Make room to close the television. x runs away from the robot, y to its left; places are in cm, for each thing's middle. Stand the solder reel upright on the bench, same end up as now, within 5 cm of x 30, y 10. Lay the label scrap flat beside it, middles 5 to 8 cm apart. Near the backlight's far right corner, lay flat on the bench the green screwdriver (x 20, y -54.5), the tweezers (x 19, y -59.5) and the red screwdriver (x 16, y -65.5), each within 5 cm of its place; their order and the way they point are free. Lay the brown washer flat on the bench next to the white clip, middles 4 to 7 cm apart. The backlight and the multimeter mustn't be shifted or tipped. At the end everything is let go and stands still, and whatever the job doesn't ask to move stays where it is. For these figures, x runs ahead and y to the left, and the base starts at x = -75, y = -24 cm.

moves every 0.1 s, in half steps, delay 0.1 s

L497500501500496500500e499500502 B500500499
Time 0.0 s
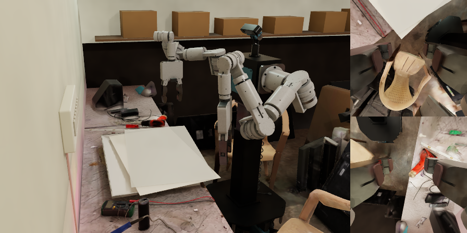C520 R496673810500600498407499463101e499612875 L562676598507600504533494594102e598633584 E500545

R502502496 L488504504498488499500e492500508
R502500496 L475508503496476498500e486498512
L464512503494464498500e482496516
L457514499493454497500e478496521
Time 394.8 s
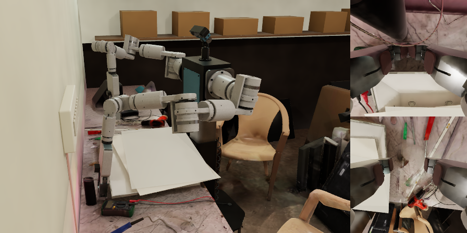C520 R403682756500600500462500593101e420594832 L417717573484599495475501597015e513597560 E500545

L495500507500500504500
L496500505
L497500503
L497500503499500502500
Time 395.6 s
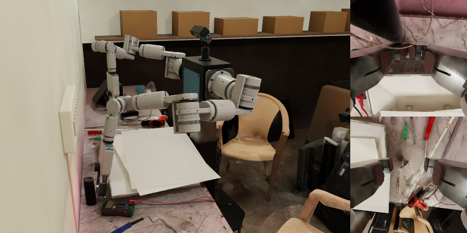C520 R403682756500600500462500593101e420594832 L414717574480598494475500597015e514596559 E500545

L497500503498500504500
L498500504
L498500504
L497500503501500503500
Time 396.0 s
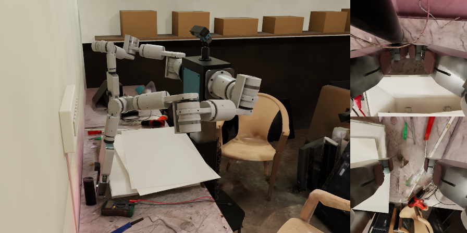C520 R403682756500600500462500593101e420594832 L414717575478597494475501597015e515596558 E500545

L497500503
L498500504499500502500
hold
hold
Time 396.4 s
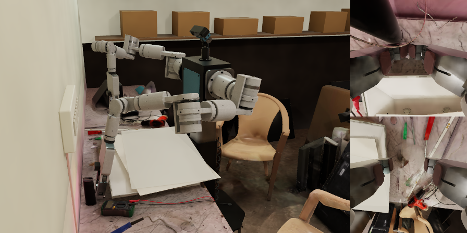C520 R403682756500600500462500593101e420594832 L413717576476597494475500597015e515596557 E500545

hold
hold
L502488501
L504476502
L502476501
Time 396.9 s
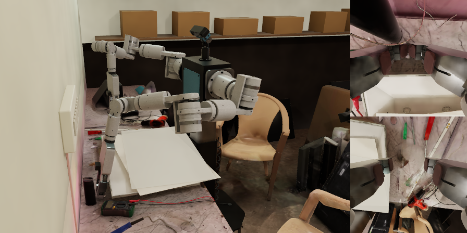C520 R403682756500600500462500593101e420594832 L414717576477597494475501597015e515596557 E500545

L504476502
L507474503
L507472503
L506472500
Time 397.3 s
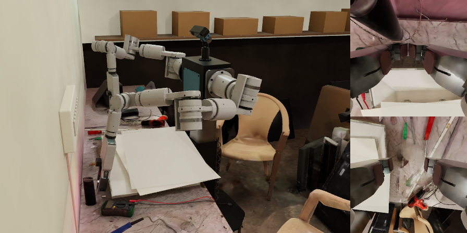C520 R403682756500600500462500593101e420594832 L415712576477597494475501597015e517593557 E500545

L506476502
L506476502
L507474503
L508474501
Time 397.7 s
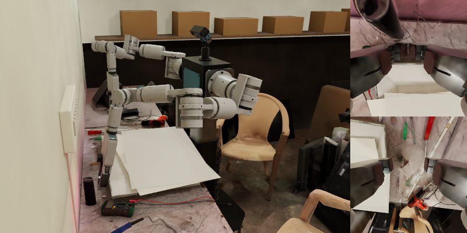C520 R403682756500600500462500593101e420594832 L416707577477597494475501597015e518590556 E500545

L508474501
L507474503
L507472503
L507472503
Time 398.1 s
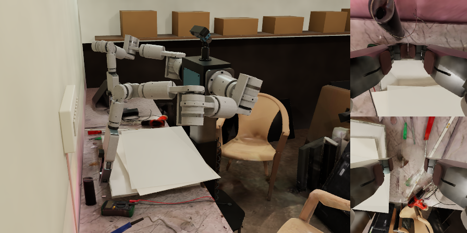C520 R403682756500600500462500593101e420594832 L418702577477597494475501597015e520588555 E500545

L506478502
L502490501
hold
hold
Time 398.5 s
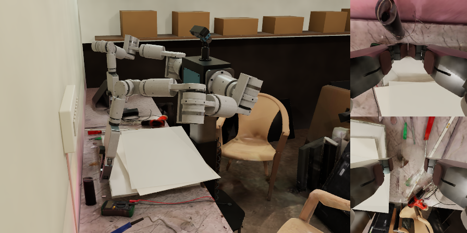C520 R403682756500600500462500593101e420594832 L419698577477597494475501597015e521585554 E500545

hold
L509492504500500500540
L517484505500500500540
L520482504500500500527
L520482504500500500515
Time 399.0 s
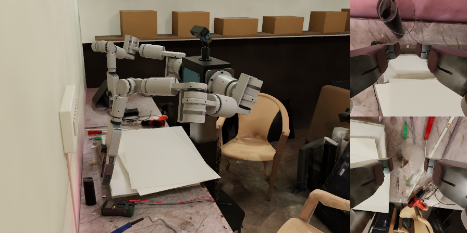C520 R403682756500600500462500593101e420594832 L422696578477597494475501597062e522584553 E500545

L520482504500500500505
L520482504
L520480504
L522480505
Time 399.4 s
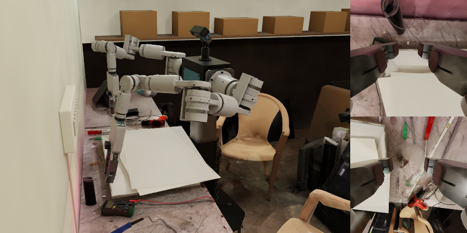C520 R403682756500600500462500593101e420594832 L426692579477597494475501597069e525582551 E500545

L519480506
L520482504
L512488503
L512488503
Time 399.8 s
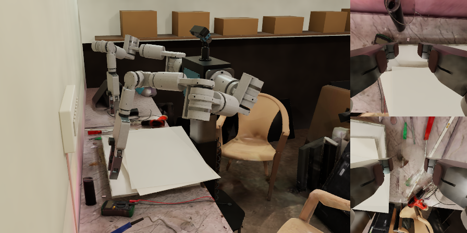C520 R403682756500600500462500593101e420594832 L430688580477597494475501597069e528580550 E500545

L520484504
L520482504
L510488502
L502496501
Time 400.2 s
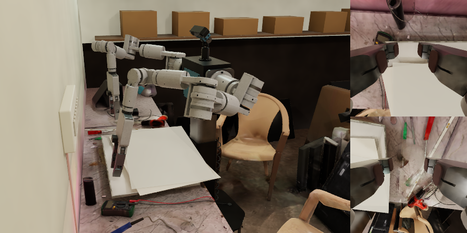C520 R403682756500600500462500593101e420594832 L434685581477597494475501597070e530579548 E500545

hold
hold
hold
hold
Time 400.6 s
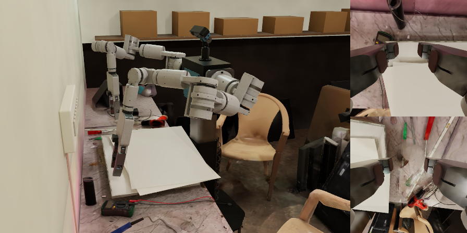C520 R403682756500600500462500593101e420594832 L434685581477597494475501597068e531578548 E500545

hold
hold
hold
hold
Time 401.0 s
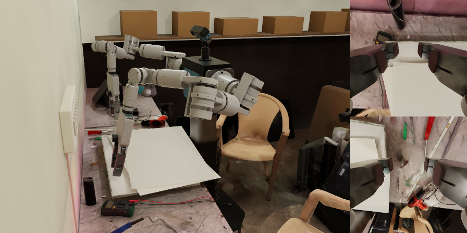C520 R403682756500600500462500593101e420594832 L434685581477597494475501597070e531578548 E500545

hold
hold
hold
hold
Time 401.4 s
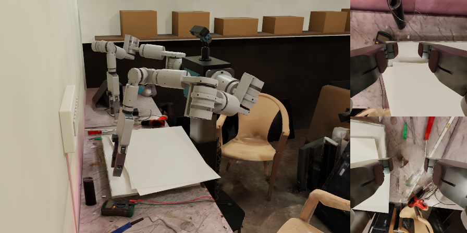C520 R403682756500600500462500593101e420594832 L434685581477597494475501597071e531578548 E500545

hold
hold
hold
hold
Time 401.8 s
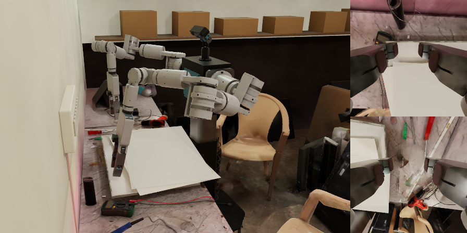C520 R403682756500600500462500593101e420594832 L434685581477597494475501597072e531578548 E500545

hold
hold
hold
hold
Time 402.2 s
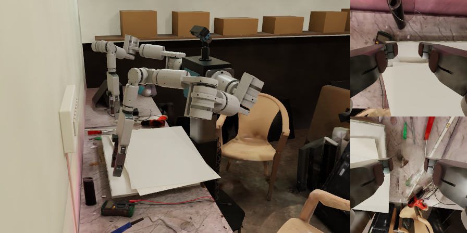C520 R403682756500600500462500593101e420594832 L434685581477597494475501597071e531578548 E500545

hold
hold
hold
hold
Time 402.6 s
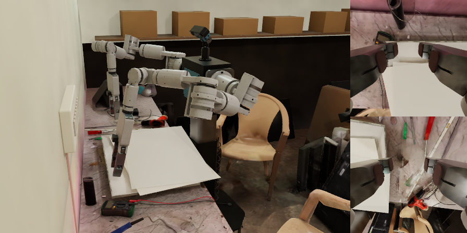C520 R403682756500600500462500593101e420594832 L434685581477597494475501597072e531578548 E500545

hold
hold
hold
hold
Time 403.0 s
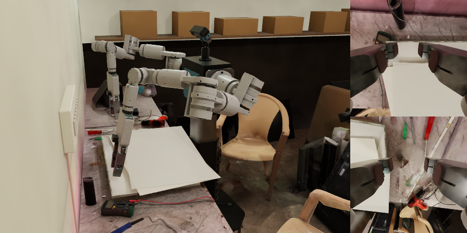C520 R403682756500600500462500593101e420594832 L434685581477597494475501597069e531578548 E500545

hold
hold
hold
hold
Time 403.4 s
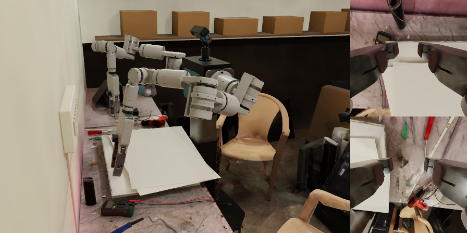C520 R403682756500600500462500593101e420594832 L434685581477597494475501597068e531578548 E500545

hold
hold
hold
hold
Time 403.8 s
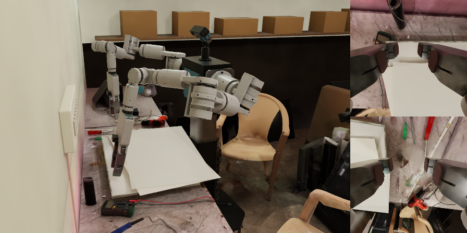C520 R403682756500600500462500593101e420594832 L434685581477597494475501597068e531578548 E500545

hold
hold
hold
hold
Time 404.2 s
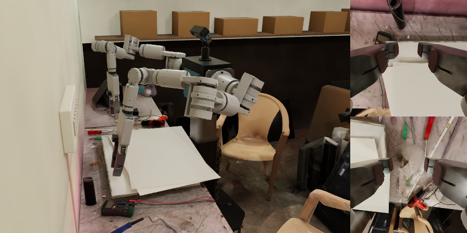C520 R403682756500600500462500593101e420594832 L434685581477597494475501597069e531578548 E500545

hold
hold
hold
hold
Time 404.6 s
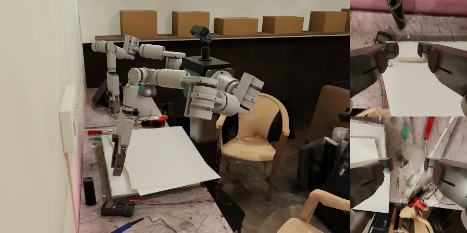C520 R403682756500600500462500593101e420594832 L434685581477597494475501597068e531578548 E500545

hold
hold
hold
hold
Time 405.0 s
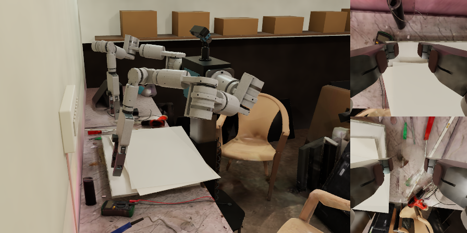C520 R403682756500600500462500593101e420594832 L434685581477597494475501597070e531578548 E500545

hold
hold
hold
hold
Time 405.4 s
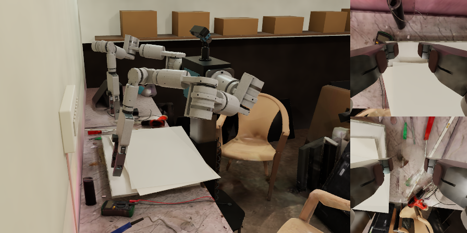C520 R403682756500600500462500593101e420594832 L434685581477597494475501597070e531578548 E500545

hold
hold
hold
hold
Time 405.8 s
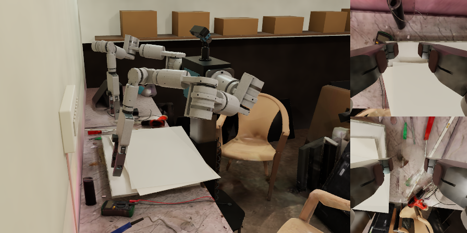C520 R403682756500600500462500593101e420594832 L434685581477597494475501597071e531578548 E500545

hold
hold
L500500500500500500505
hold
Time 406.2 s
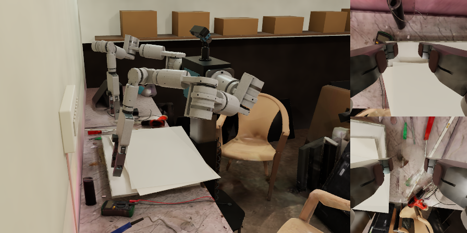C520 R403682756500600500462500593101e420594832 L434685581477597494475501597072e531578548 E500545

hold
hold
hold
hold
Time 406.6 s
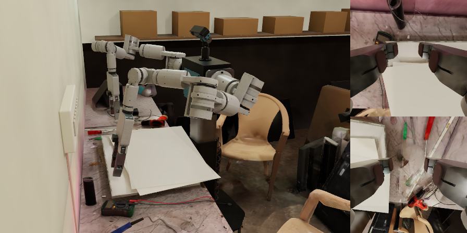C520 R403682756500600500462500593101e420594832 L434685581477597494475501597072e531578548 E500545

hold
hold
hold
hold
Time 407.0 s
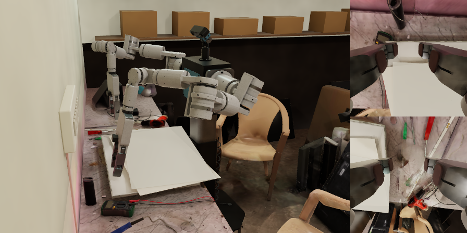C520 R403682756500600500462500593101e420594832 L434685581477597494475501597072e531578548 E500545

hold
hold
hold
hold
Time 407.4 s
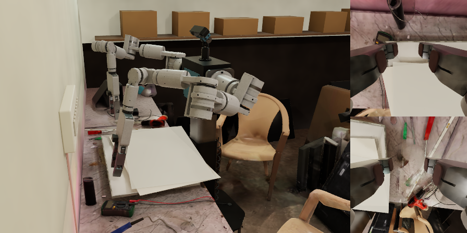C520 R403682756500600500462500593101e420594832 L434685581477597494475501597072e531578548 E500545

hold
hold
hold
hold
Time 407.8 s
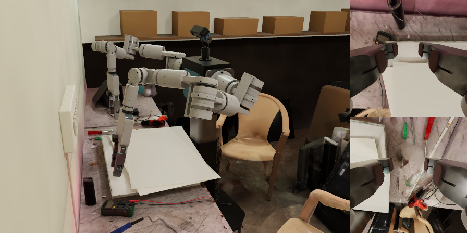C520 R403682756500600500462500593101e420594832 L434685581477597494475501597071e531578548 E500545

hold
hold
hold
hold
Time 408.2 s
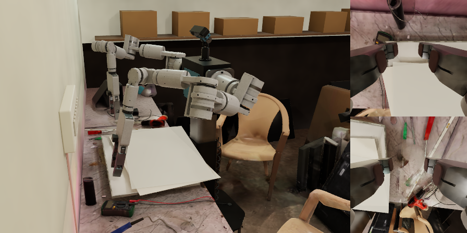C520 R403682756500600500462500593101e420594832 L434685581477597494475501597070e531578548 E500545

hold
hold
hold
hold
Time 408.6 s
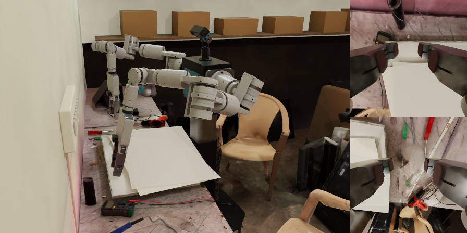C520 R403682756500600500462500593101e420594832 L434685581477597494475501597069e531578548 E500545

hold
hold
hold
hold
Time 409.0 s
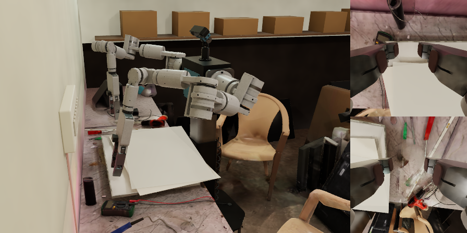C520 R403682756500600500462500593101e420594832 L434685581477597494475501597069e531578548 E500545

hold
hold
hold
hold
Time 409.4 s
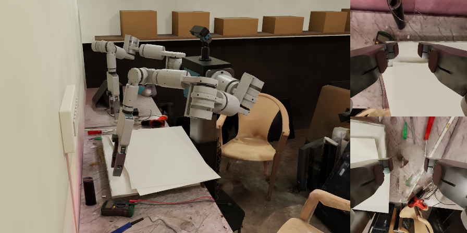C520 R403682756500600500462500593101e420594832 L434685581477597494475501597069e531578548 E500545

hold
hold
hold
hold
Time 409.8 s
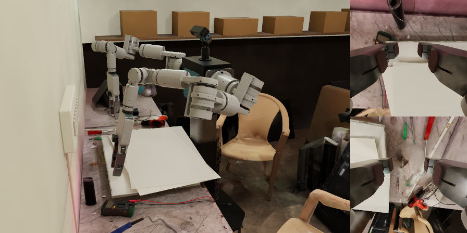C520 R403682756500600500462500593101e420594832 L434685581477597494475501597069e531578548 E500545

hold
hold
hold
hold
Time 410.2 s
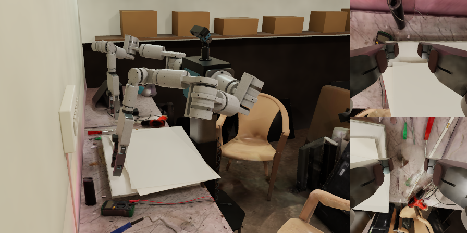C520 R403682756500600500462500593101e420594832 L434685581477597494475501597068e531578548 E500545

hold
hold
hold
hold
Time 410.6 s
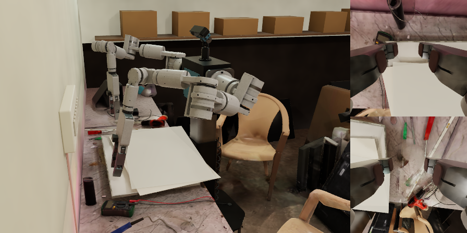C520 R403682756500600500462500593101e420594832 L434685581477597494475501597072e531578548 E500545

done
